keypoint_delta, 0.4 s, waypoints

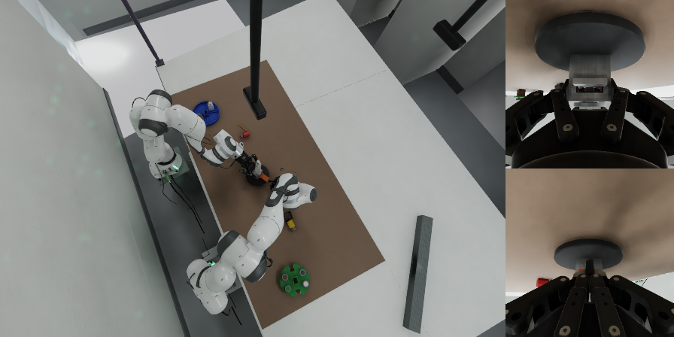R 109 1385 361, -56 73 39, -59 -2 -81, 0. L 26 1392 424, 66 56 -50, 60 1 80, 55. Camera 1453, 0 95 31, 100 0 0

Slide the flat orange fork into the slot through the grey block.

R487501508502502497507502504 L500500500475500467524500532
